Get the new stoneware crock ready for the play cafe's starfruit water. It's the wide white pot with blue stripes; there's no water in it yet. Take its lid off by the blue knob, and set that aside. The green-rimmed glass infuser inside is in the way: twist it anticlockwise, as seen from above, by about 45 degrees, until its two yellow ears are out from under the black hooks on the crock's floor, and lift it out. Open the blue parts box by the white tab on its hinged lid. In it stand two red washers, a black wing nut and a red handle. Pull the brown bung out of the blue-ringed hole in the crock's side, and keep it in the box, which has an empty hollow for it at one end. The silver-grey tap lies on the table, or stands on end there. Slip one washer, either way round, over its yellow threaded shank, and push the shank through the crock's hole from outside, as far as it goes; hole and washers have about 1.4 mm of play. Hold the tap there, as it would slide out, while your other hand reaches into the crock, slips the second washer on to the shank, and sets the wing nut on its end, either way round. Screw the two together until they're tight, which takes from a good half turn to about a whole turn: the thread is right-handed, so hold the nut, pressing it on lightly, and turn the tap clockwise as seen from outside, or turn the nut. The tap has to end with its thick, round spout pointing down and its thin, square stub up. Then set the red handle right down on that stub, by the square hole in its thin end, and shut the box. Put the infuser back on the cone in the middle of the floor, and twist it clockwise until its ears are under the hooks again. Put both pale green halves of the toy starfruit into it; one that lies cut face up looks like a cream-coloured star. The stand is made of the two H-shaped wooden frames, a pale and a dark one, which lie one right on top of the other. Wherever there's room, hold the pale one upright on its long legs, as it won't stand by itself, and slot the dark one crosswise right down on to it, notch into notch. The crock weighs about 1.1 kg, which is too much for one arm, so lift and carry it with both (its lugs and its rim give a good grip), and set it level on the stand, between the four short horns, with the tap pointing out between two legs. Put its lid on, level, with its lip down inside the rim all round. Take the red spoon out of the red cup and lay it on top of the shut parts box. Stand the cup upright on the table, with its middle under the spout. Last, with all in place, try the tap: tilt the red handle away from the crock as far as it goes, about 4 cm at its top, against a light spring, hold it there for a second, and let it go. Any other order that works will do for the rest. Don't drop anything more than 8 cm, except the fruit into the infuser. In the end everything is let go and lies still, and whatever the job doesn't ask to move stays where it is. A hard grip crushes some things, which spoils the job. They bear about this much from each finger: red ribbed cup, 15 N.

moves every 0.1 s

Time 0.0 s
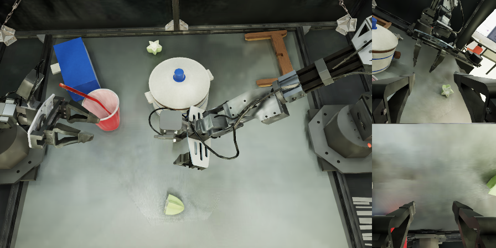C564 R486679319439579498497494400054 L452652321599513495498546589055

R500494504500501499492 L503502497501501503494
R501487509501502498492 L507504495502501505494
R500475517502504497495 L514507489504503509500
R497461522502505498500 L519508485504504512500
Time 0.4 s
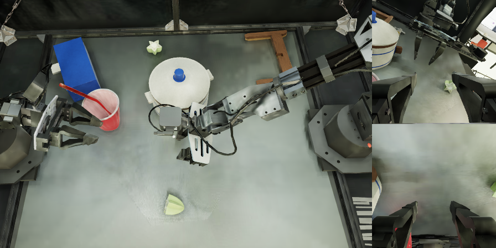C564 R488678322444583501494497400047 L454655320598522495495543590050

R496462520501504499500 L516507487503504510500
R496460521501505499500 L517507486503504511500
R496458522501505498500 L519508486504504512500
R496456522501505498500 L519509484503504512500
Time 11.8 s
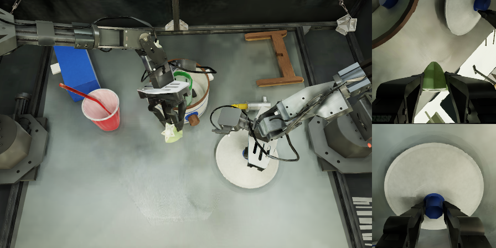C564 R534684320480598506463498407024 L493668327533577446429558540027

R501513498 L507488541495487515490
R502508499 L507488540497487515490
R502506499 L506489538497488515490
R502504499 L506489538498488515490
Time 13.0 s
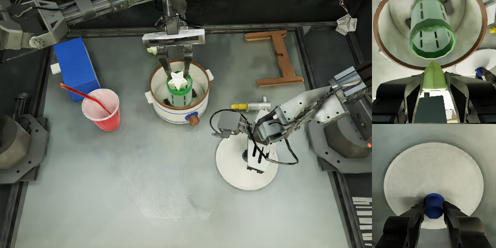C564 R534687320480598506464499407024 L495663360509587452400509498027

L502492522503492506490
L501492517502494503490
L501494515502495502490
L501495512502495502490
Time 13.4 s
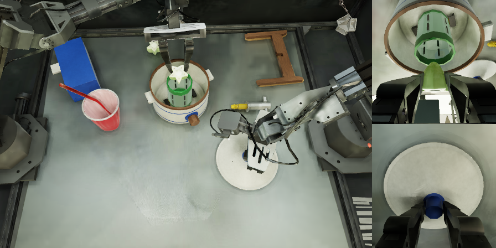C564 R534687320480598506464499407024 L495663365505589454400502492027

L501497512502495501490
L501497512502495501490
L501496510501496500490
L501497507501497499490
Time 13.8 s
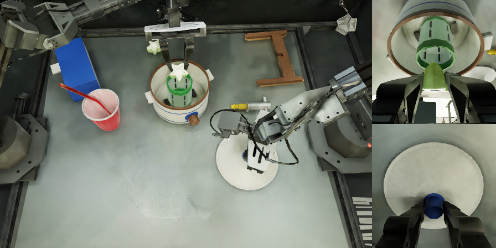C564 R534687320480598506464499407024 L495664367504589455401499489027

L501499507
L501499506
L500498505
L500498504
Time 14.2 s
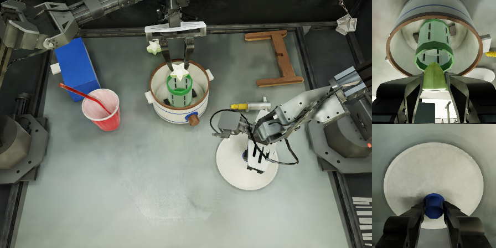C564 R534687320480598506464499407024 L496665368505590456401499488027

L500497503
L500496503
L500496503
L500496503
L499496503
L499496502
L500496501
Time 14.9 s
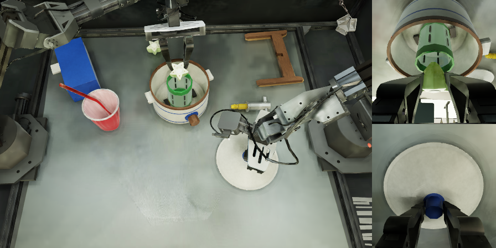C564 R535687320480598506464499407024 L495666369505590456401499487027

L500496500
L500496499
L500496500
L501497500
hold
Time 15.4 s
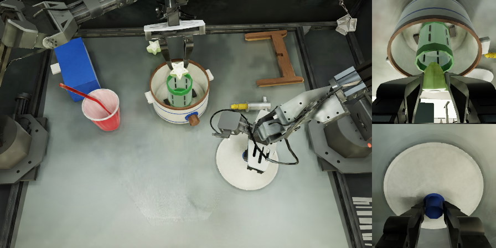C564 R535687320480598506464499407024 L495665369506590456401500487027

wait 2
R500500499500500500519 L500500499
R500501500500500500519 L501502499
R499496500500500500515 L500506499
R499492500 L500510498
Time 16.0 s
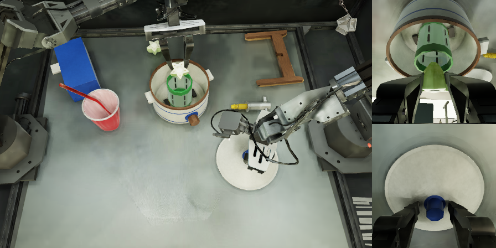C564 R536687320482598507463499407041 L496665369507590457401501486027

R498487500 L499511498
R495483499 L500511498
R493482499 L500510498
R492484498 L499509498
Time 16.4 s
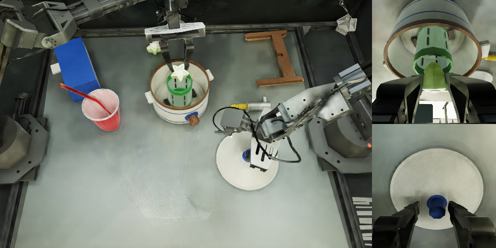C564 R537685321483598507462500407041 L496668369507590457401501486027

R492485498 L499510497
R492484499500499503500 L499511498
R492485499 L499510498
R492488498500498503500 L499510498
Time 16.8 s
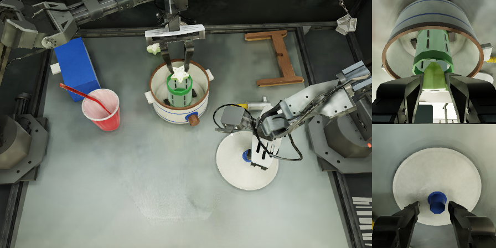C564 R537682321483598507462500408041 L496669369507590457401501486027

R492491498500498503500 L499510498
R492492498500498503500 L499509498
R492492498500498503500 L499508498
R492493498500498503500 L499506498
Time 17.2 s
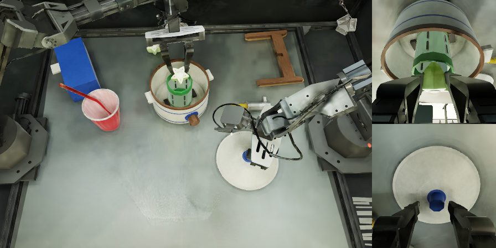C564 R536681321482598507462500407041 L496670369507590457401501486027

R494494498 L499505498
R496496498 L499505498
R498498499 L499505498
L499505498
